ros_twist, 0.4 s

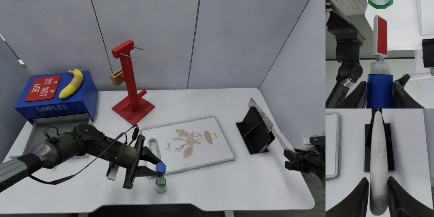R 238 -407 165, 71 10 -69, 12 -99 -2, 19. L 177 14 197, -14 -84 -52, 99 -17 0, 28. Camera -11 -10 699, 63 2 -78, 1 -100 -2

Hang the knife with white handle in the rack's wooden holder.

right_twist: {linear: {x: 0.002, y: -0.002, z: 0.107}, angular: {x: 0.00, y: 0.00, z: 0.00}}
right_gripper: {position: 0.000}
left_twist: {linear: {x: 0.000, y: 0.000, z: 0.000}, angular: {x: 0.00, y: 0.00, z: 0.00}}
left_gripper: {position: 0.017}
